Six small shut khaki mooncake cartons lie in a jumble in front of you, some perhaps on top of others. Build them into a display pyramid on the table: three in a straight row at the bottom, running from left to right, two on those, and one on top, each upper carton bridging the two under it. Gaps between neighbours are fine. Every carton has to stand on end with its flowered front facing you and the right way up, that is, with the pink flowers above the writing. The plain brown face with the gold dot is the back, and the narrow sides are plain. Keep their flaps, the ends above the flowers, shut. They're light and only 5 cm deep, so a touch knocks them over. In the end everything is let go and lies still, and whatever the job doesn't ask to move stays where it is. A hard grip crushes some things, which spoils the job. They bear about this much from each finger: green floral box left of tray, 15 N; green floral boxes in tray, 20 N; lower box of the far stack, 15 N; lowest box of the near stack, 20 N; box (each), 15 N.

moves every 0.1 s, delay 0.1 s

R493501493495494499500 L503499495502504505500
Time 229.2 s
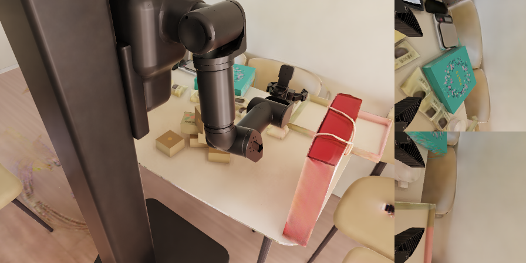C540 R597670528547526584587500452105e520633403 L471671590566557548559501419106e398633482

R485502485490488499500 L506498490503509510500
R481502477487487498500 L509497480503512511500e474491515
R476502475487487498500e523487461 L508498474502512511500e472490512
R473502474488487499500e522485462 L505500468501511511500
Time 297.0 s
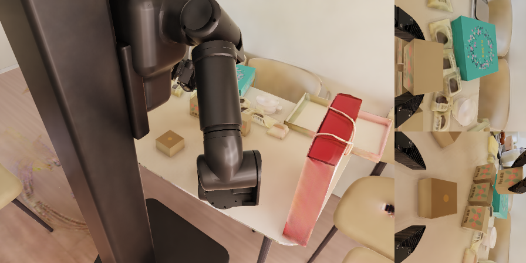C540 R519712466510551586599501488099e513615358 L511685542538571559584500445086e406634486

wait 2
R501504505500499499500 L501504500
R503509511500498498500 L501507500
R504509515 L501507499500500499500
R503508514 L501504499e495498509
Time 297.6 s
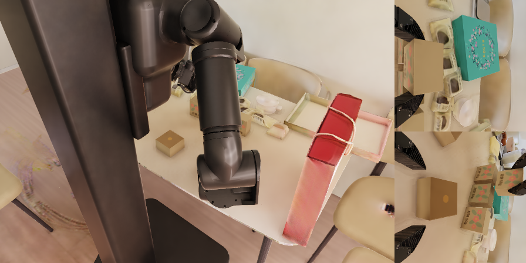C540 R520714469509550586600499490099e513617361 L512687542539571559584500445086e406634487

R502507511 L500504499e495498511
R501506508 L500503501
R501504506
R501504505500500500495 L500504500
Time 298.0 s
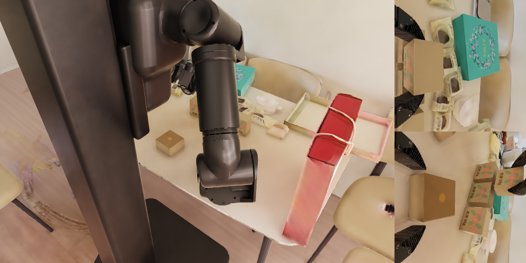C540 R520716473509550586600499490099e513620365 L512688542539571559584500445086e405633489

R501505506500500500495 L500506500
R501504507500500500495 L500507499e498498508
R501503506 L500505499e497498510
R501502503500500500495 L500503500501500500515
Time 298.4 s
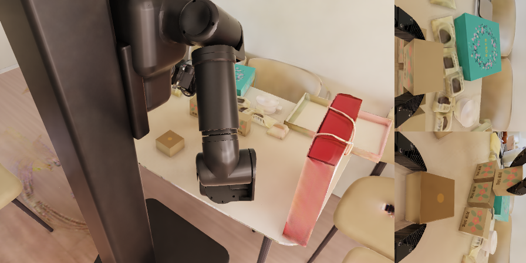C540 R520718475509550586600499490094e512621366 L512690542539571559584499446086e405633490

R500502501500500500495 L501501500501500500515
R500501500500500500495 L500501499500500500512
R500500500500500500495 L500500500500500500505
R500500500500500500495
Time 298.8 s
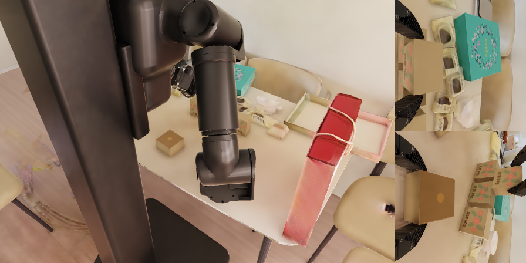C540 R520718476509550586600499490089e512622367 L512691542539570560584500446100e405633491

R500500500500500500495
R500500500500501500495
R500500500500500500495
R500500500500500500495
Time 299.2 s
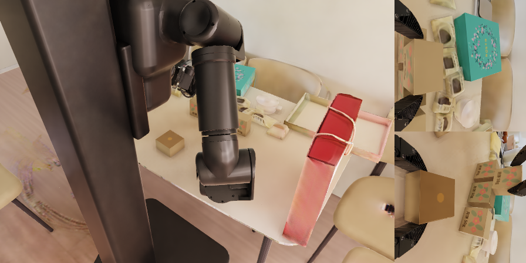C540 R520718476509550586599499490086e512622367 L512691542539570560584500446101e405633491

R500500499500500500508
hold
R500485500 L494490491
R500470500 L488479482
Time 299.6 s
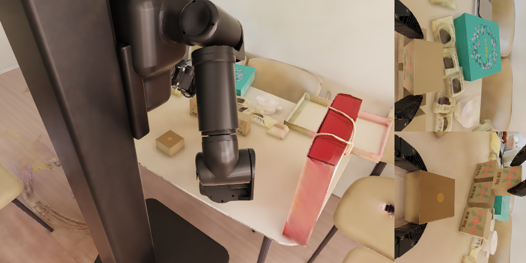C540 R520716476509550586600500490086e513620366 L511689541539570560584500446101e403633491

R500470500500497496500 L487477478499503500500
R499477499499494492500 L488479480499506501500
R499485500498491489500 L491485485499512502495
R498488501499489487500 L494489486499516503495
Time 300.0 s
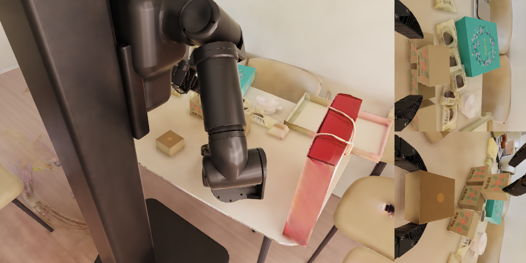C540 R520706476507550586599489498086e517616360 L507681532543572554578500438100e397631492

R498490501499489486500 L494490490499517504495
R498491502498490486500 L497489489498518503495
R497490503499489487500 L497490491499518503495
R497490504499489487500 L496491490499518503495
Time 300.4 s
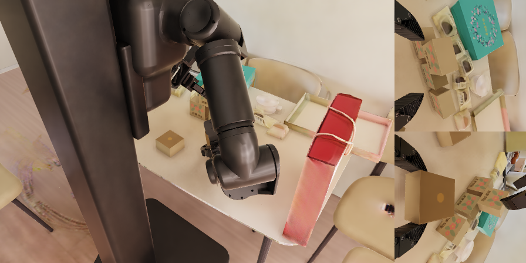C540 R518702477503550586594470514086e523613359 L505679526552576539559501419094e392627501

R498492503498489486500e508495498 L497492490499518503495
R497490504499489486500 L497492490499518503495
R497491503499490487500 L497493489499518503495
R496493502498489487500 L497494488499518504495
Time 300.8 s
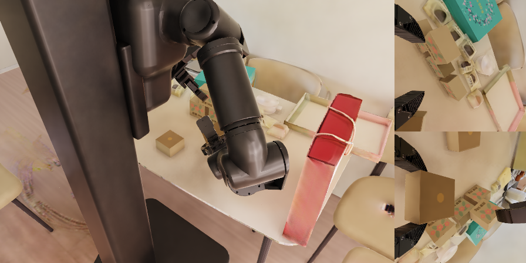C540 R517699478500552585582452529086e527611358 L503676521557579523536501407088e390621511

R495492503499489486500 L498495488499518504495
R497492504499489486500 L499495489499519503495
R496493503498489487500 L498496489499519503495
R497493504499489487500 L498497490500518504495e508486522
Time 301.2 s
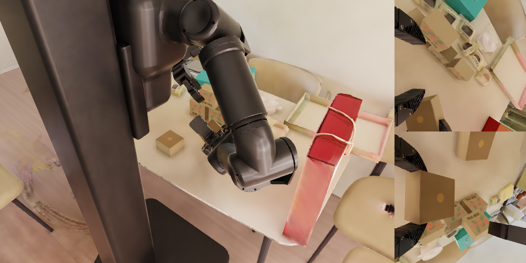C540 R515696479497554584565437543086e531610358 L502674515556583504509499400082e391616521

R496493504499489487500 L498498489499518504495
R496494503499489486500 L498498488499518504495
R496494504499489486500 L498500490499518504495
R496495503498489487500 L498500489499518504495
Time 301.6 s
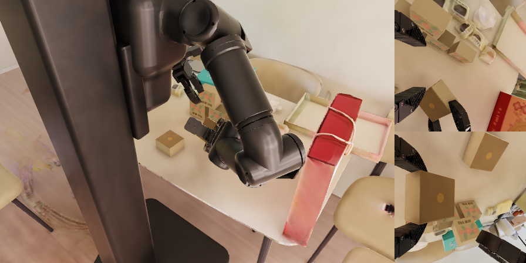C540 R513694480495556582543427553086e534609359 L502674509551585487482496402076e396610530

R497494504499489487500 L498502490499518504495
R497494504499489486500 L499502489499518503495
R497495503499490486500 L499504490499518503495
R497495503499490487500 L498505490499518504500
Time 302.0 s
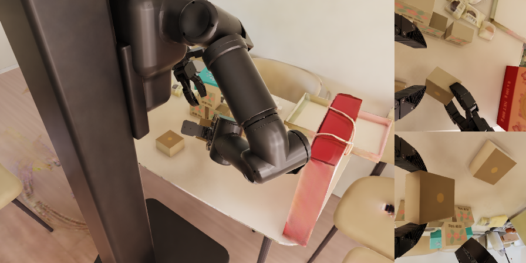C540 R512692482493559580518422559086e537609361 L501674504541587473457492410070e402603537

R497496502498489487500 L498506490499518504500
R498495503499489486500 L499506489499519504500
R499495503499490487500 L499508491499517504500
R499497502499492490500 L500507493499514503500
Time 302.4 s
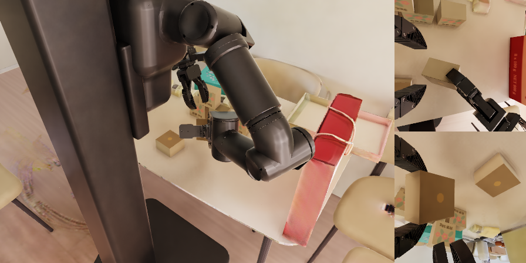C540 R511691483493562578493422562086e540608363 L501677499528588462436487424069e409598542

R499497502500493492500 L499506494500511503500
R499498501499494493500 L499506495500509502500
R499498500499494493500 L500505495499509502500
R499498501500494493500 L499506496499509502500
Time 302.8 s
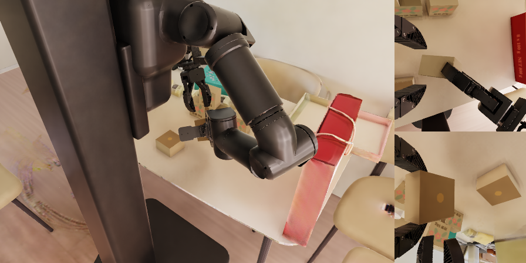C540 R510690483493564577479424561086e541608364 L500679496519588457426484435069e415596543

R499499500499495493500 L500505496499509502500
R500499500499497496500 L499504497500505501500
hold
hold
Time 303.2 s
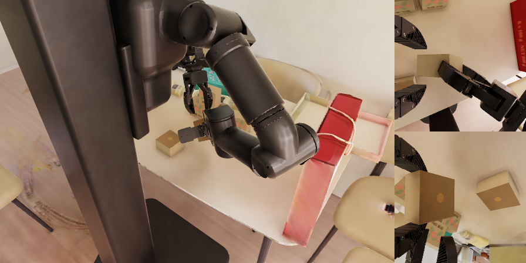C540 R510689483493565576471426561086e542608364 L501680495515588455421483441069e418595544

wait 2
L501507498499501500500
L502514497498502500500
L501518494
L501516493
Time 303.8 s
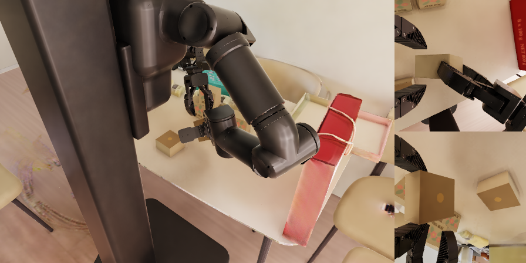C540 R510689483493565576471426561086e543608364 L501684494514588454420482443069e419596543

L501512492
L501510494
L501508495
L501507496500500500495
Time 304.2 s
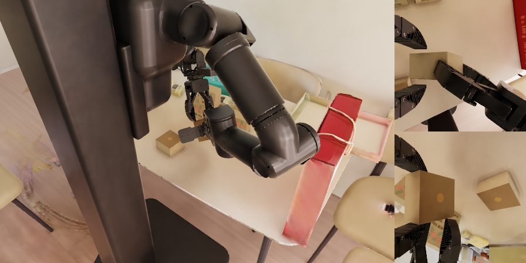C540 R510689483493565576471426561086e543608364 L502688492514587453420482443069e421599542

L501507496500500500495
L500507496500500501495
L500507496500500501495
L500504498500500500495
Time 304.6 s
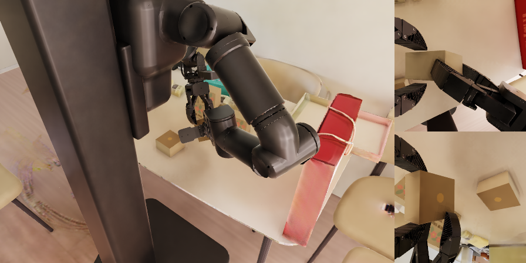C540 R510689483493565576471426561086e543608364 L503691490513588454420482443063e422600541

L500503499500500500495
L500501499500500500495
L500501500500500500495
L500501500500500500495
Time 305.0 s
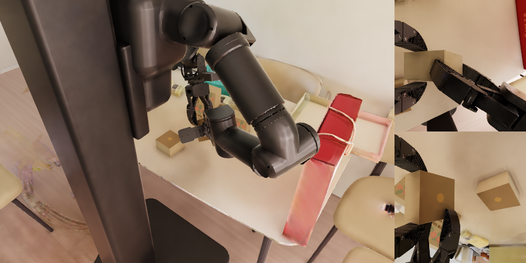C540 R510689483493565576471426561086e543608364 L502691490513588454420482443057e422600540

L500501499500500500495
L500501499500500500495
L500500500500500500495
L499500500500500500495
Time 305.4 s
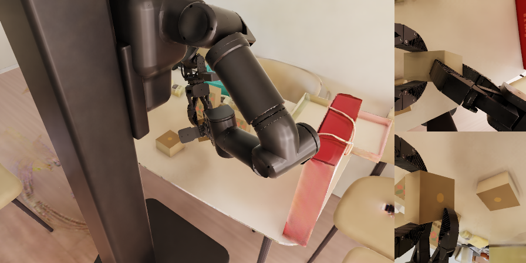C540 R510689483493565576471426561086e543608364 L503691490514588454420482443051e422600540

L499500500500500500495
L500500500500500500495
R500500500500500500514 L500500500500500500495
R500499500500500500513 L500500500500500500508
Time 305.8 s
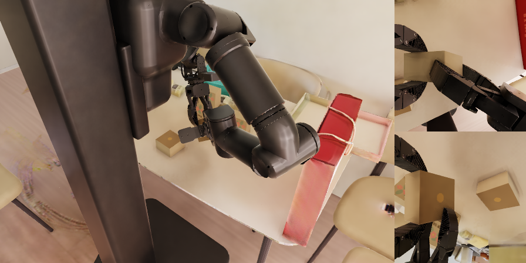C540 R510689483493565576471426561088e543607364 L503691490513588454420482443051e422600540

R501490489500500500511
R502481478
R501479472499500501500
R501480473499500503500
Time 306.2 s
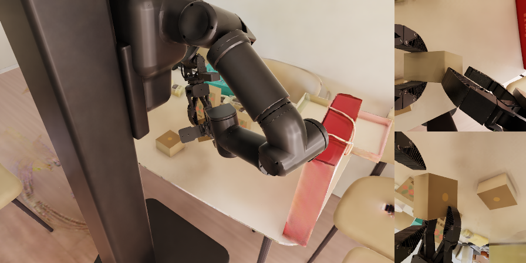C540 R511684478493565576471426561099e546602361 L502692490513588454420482443051e422600540

R502484477498501506500 L504495493500507497500
R503488481497501508500 L508491487499515494500
R502489484497501509500 L511488487500518492500
R503489484496502509500 L511489492501518492500
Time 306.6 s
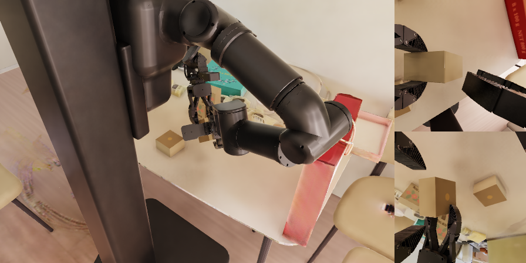C540 R512677468487567573481426564099e555588359 L505688486512586451410488458051e425599541

R502490485496502509500 L511488493501518492500
R501491487497501508500 L512488496502517492500
R500493488496501508500 L512487499502517492500
R499494488496501509500 L513487500502517491500
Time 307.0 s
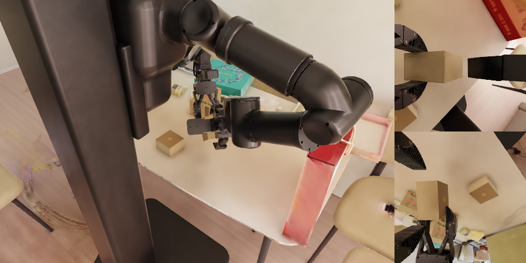C540 R513674463480569570493428569099e562578361 L509683483509586449402500483051e430595542

R498494490496501509500 L514487503503517491500
R498495491496502508500 L513487503503517492500
R497496493496502508500 L514487505504517491500e510495500
R496498493496502508500 L513488507504516491500e509496499
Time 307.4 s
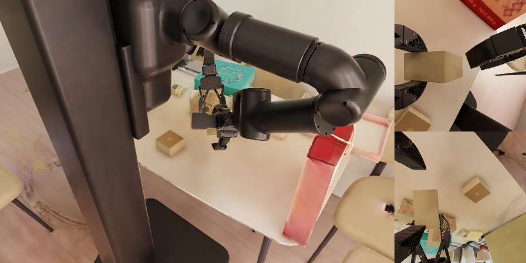C540 R512672459473570566504432574099e566571365 L514678484507587451401513509051e434592543

R496498496496502508500 L514488507503516491500
R495499497496502508500 L515488509504516491500
R495500499496502508500 L515488511505516491500
R495502499495502508500 L514489511505517491500
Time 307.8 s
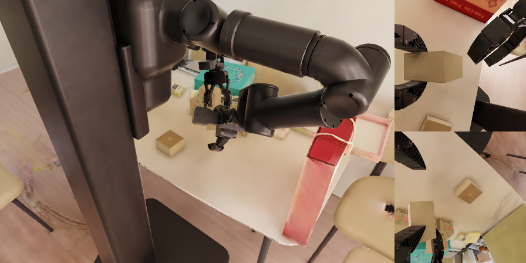C540 R509672457466570563515438577099e568569366 L520673486507588454409524533051e439589543

R495503501495502507500 L513491512505517491500
R493504503496503507500 L513492513505516492500
R491505504496504508500 L513493514505516492500
R490506505495504508500 L513493514505516491500
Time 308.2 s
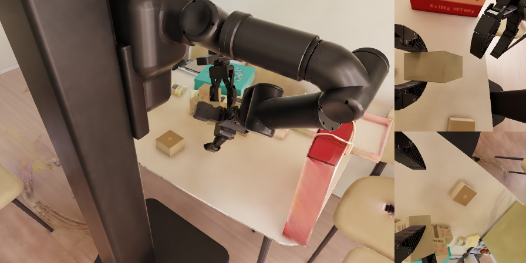C540 R506674457461571558525447581099e566572365 L524670491507591458424532556051e445586542

R490508507495503508500 L512494515506516492500e514496495
R489508509495503508500 L511495515506516492500e515496494
R489510510495504507500 L513495513505516492500
R487510511495505507500 L512495515505516492500
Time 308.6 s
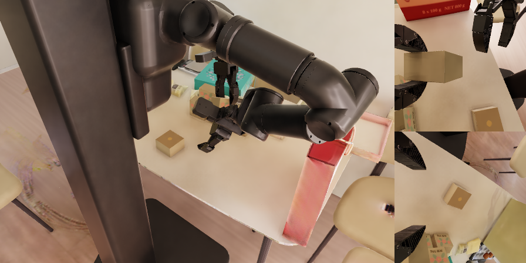C540 R502677460455571554533457584099e561582363 L528669496508593464444534576051e452583539

R486512512495505507500 L512496516506516492500
R485513513495505507500 L511497517506516492500
R484515515495505507500 L510498516506517492500
R483516516494505507500 L510499517506516492500
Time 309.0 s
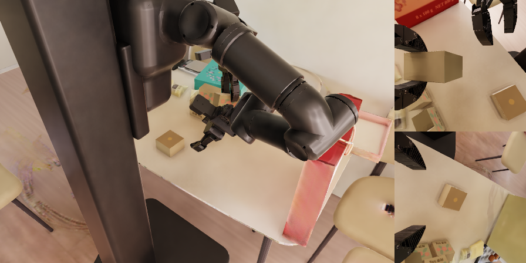C540 R496683464452571551542468585099e554594362 L532669503510595469469532590051e458579537

R482517517494505507500 L510500516506516493500
R482517518495505506500 L509501515506516493500
R482518517495506506500 L509502515506517493500e505496498
R481517517495506506500 L507503515506517493500
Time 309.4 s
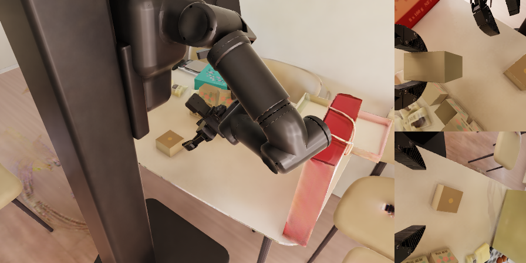C540 R489690471449571549551479583099e545607366 L535670510513596476495525597051e461576535

R481517517495505505500 L507504512505517493500
R482517518496505505500 L506506514506517493500
R482518518496505505500 L504509517507517493500
R482519517495504504500 L503510516507517494500
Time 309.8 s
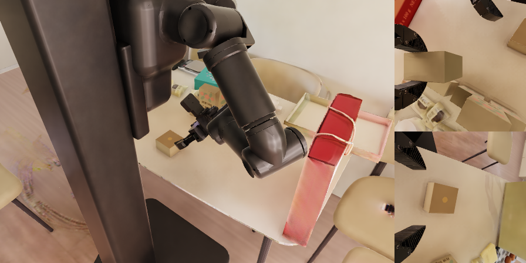C540 R482697477448571548558488580099e537617371 L538673516517596480522516596051e461574536

R483516517496504504500 L501511515506516495500
R486513515497504503500 L501510513505514496500
R489512511497503502500 L500508511504511497500
R493506506 L500504506503506498500e496504502
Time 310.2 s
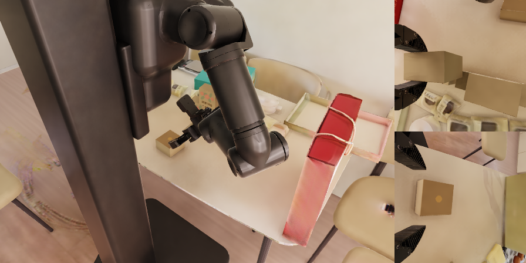C540 R476703483448571547563495578099e531623377 L538677521520597483542508591051e460573537

R494505505499502501500 L500504505502504498500e495506502
R494506505 L501504502501505498500
R493505506499501502500 L501504504502505498500
R495505506499501502500 L500504505502505498500
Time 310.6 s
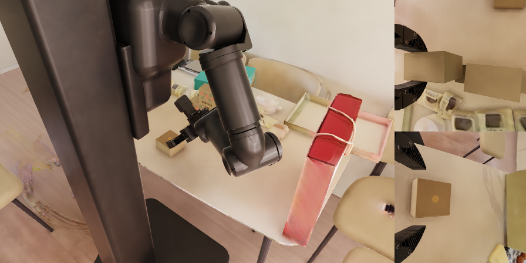C540 R474705484447571547564497577099e528625379 L538679523521597484547504588051e458574538

R495505506499502501500 L501504505502505498500
R494504505 L501504504502504499500
R494504505499501501500 L500503504501504499500
R496503503 L501501503501503499500e496506501
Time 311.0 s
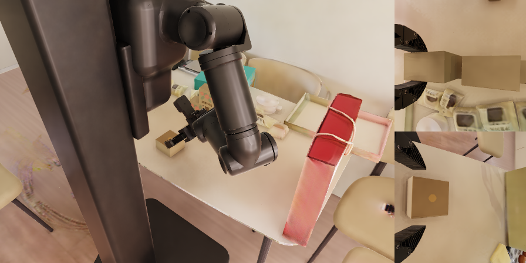C540 R473707487447571547566499576099e526626381 L539681524522596485553501585051e458574538

R498501502 L501500502e497506501
L501500497
L501499498
R498500500
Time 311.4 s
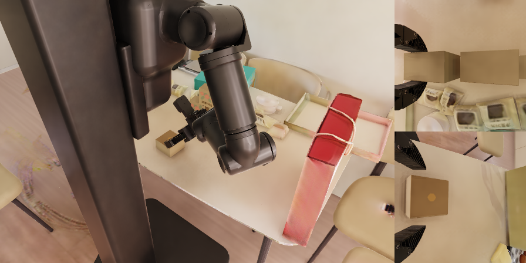C540 R472707487447571547566499575099e526627382 L539681525522597486554500584051e457576538

R498500500
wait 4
R496505503500501500500 L500503500
R492510507499502501500 L500506500
R490512509 L500507501
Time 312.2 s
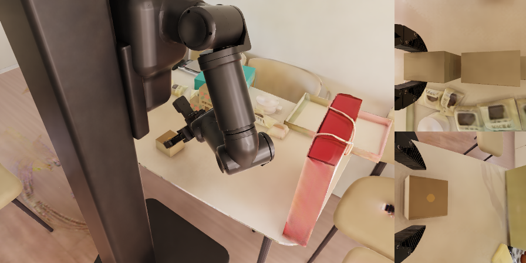C540 R470709488447571547567501574099e524628383 L539681525522596486554500584051e457576538

R492510509 L500506501501500501500
R493509508 L499505501
R495507507 L499504501
R496505506 L499504502
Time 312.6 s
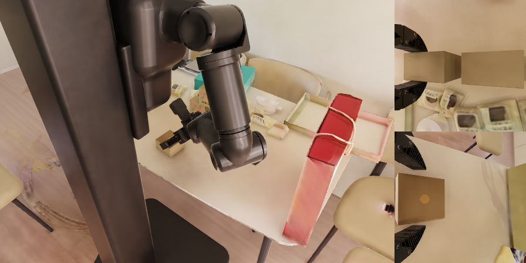C540 R467713491447571547567501574099e521630387 L539683524522597486554500584051e458577537

R499503504 L500502502e497508499
R498503503501500499495 L500504501e497509499
R498504504501500499495 L500505499
R496504505501500500495 L500506500
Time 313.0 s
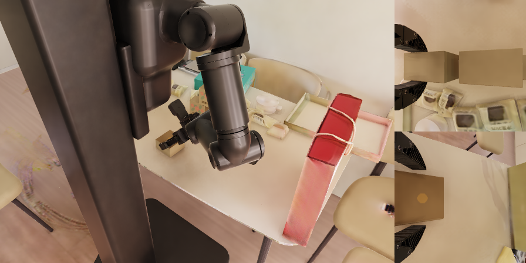C540 R466715492448571547567500574098e520630388 L539684525521597486554500584051e457579537

R498503505 L501506501
R499502503500500500495 L500504501500501500515
R499501502500500500495 L499503501500501500515
R500500502501500500495 L500501502501500500511
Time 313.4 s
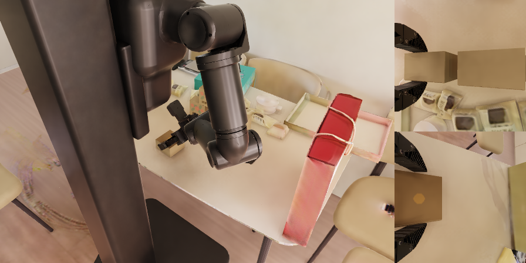C540 R465716493448571547567500574091e519631390 L539686524521597486555500584061e458581537

R500500501501500500495
R501499501500500500495 Le498505500
R501499501500500500495 Le498505500
R501499501500500500495
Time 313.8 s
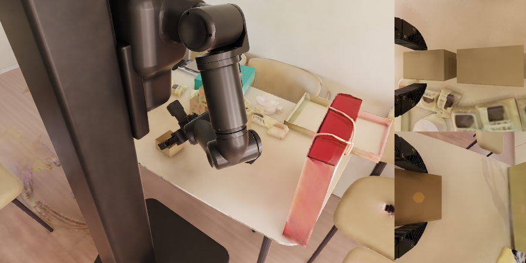C540 R465716493448571547567500574086e519631390 L539686525521597487555500584064e457581537

R500500500500500500495
R500500500500500500495
R500500500500500500495
R500500500500500500508
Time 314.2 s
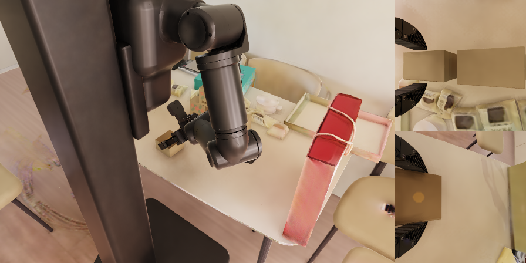C540 R465716493448571547567500574086e519631390 L539686525521597487555499584064e457581536

hold
hold
R500485500 L496486502
R500470500 L493471504
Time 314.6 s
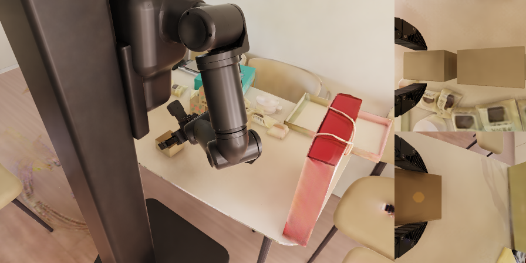C540 R465714493448571547567501574086e520631389 L537685525520597486555500584064e456580538

R500462500 L495463506499502498500
R500463499 L495463504498504496500
R509474488506496496500 L490467500495509494538
R517485477512493491500 L488469496492513492538
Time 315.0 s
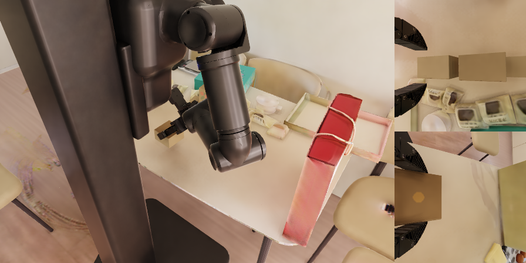C540 R466700493448570549566496575086e523628384 L535670525524595480560501580073e448573544

R514499477507495493500 L490483499495508495529
R511496478507495494500 L489485498495508495512
R518490478512493492500 L486480492492513493500
R515495479507495494500 L488486499495508495500
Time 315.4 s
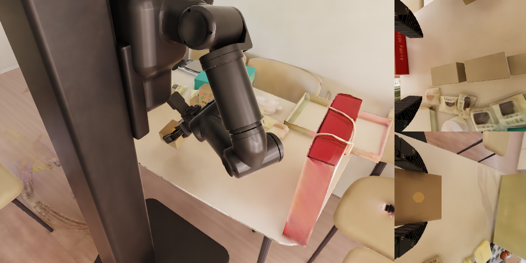C540 R473697484452568555557477579086e531622375 L530662523529590467572502569103e437569549

R516494481506495493500 L488487497495508495500
R520487481511492491500 L485482491493512493500
R517493482507494493500 L487488497495508495500
R518491484506494493500 L487489494494508495500
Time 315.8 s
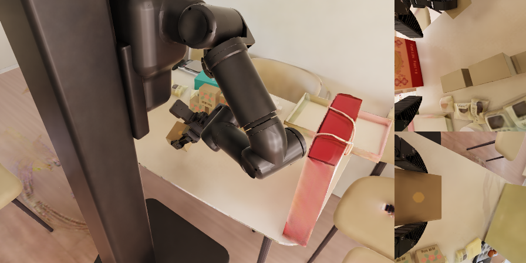C540 R481694477454567558548463580086e540613369 L525656522531584456580501560103e427568551

R521484484510492492500 L484486490492512493500
R519490486507494493500 L487491495495508495500
R518488487506493493500 L487493493495508495500
R521480488508491491500 L485489488493512493500
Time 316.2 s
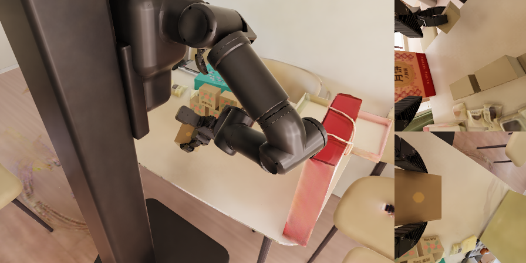C540 R488688472454564562535449579086e548604365 L519650518531577444588499547103e421569552

R521486490506493492500 L487493492494508495500
R517482494505493493500 L489495492494508495500
R520475496507490492500 L487492488493511493500
R519478498506491493500 L490494491494508494500
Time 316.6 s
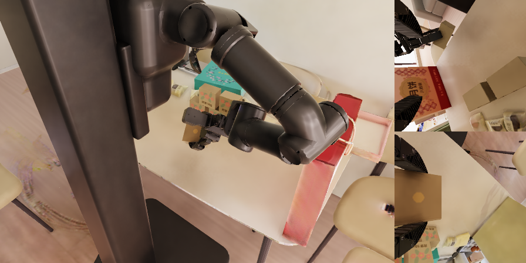C540 R496680469454563562519439577086e556594364 L513647512528568432594494533103e417572552

R517478504504491494500 L491496491495507495500
R514471508504490494500 L490496488494509494500
R517469511505490493500 L490497488494509494500
R511470514503490494500 L492499488494509495500
